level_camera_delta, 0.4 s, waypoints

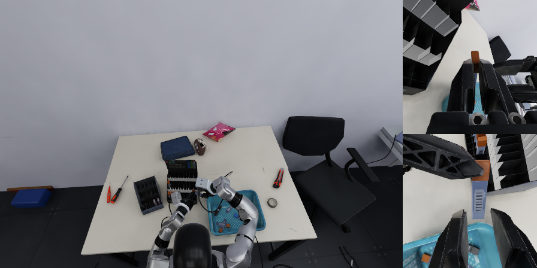R -25 920 409, -57 82 11, 16 -2 99, 27. L -75 918 411, 42 23 88, 60 -80 -8, 5. Camera 1077, -3 75 66, 100 3 0

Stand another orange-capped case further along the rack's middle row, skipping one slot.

R519492478570475480501 L443492516512497555495
